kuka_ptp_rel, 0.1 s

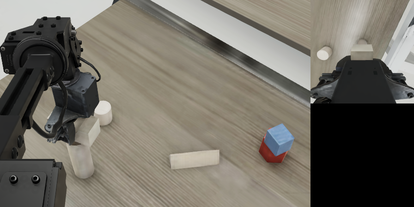R joints 44 -7 27 0 69 114, 181 177 116, 0 0 -100, -94 -35 -1, 29. Camera -9 -154 595, 47 45 -76, 69 -72 0

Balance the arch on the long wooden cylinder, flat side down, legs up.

GRIP(23.1)
